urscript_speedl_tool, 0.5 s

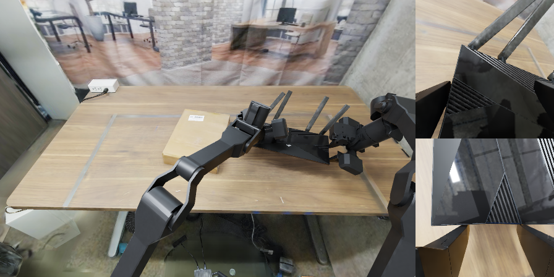R 408 532 422, -29 92 27, 33 -16 93, 51. L 193 514 514, 50 52 69, 84 -48 -25, 86. Camera 639, -1 73 68, 100 2 0

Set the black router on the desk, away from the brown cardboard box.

speedl(in_tool([-0.097, 0.007, 0.078, 0.00, -0.01, 0.00]), a=5) # right
rq_move(103) # right
speedl(in_tool([-0.088, 0.001, 0.095, 0.00, 0.01, 0.00]), a=5) # left
rq_move(0) # left
